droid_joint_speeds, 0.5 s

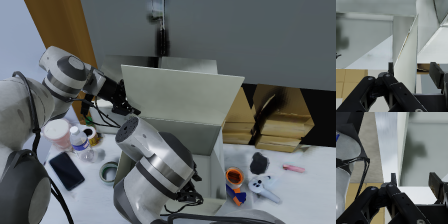R joints 0 -27 46 -139 -4 94 137, 257 -127 290, -7 -56 -83, 99 -11 -1, 50. L joints -43 9 39 -115 -61 107 118, 554 67 316, -5 -78 -63, 100 -6 -1, 56. Camera 0 -2 996, 61 -5 -79, -2 -100 4

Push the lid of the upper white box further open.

[0.02, -0.17, -0.14, -0.01, -0.02, -0.11, -0.17, 0.43, -0.05, -0.31, -0.06, -0.02, 0.14, 0.27, -0.50, 0.37]
